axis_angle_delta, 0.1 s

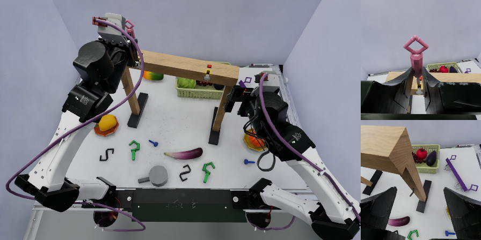R 272 -194 352, 97 10 -24, 6 -99 -14, 92. L 357 160 510, 97 -21 10, -21 -98 1, 18. Camera -172 21 944, 51 -1 -86, 0 -100 1

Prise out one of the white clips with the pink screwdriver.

right position: 0.0 0.0 0.0
left position: -0.1 0.0 -0.6; rotation: -0.21 0.70 -0.68 0.3; gripper: 0.0
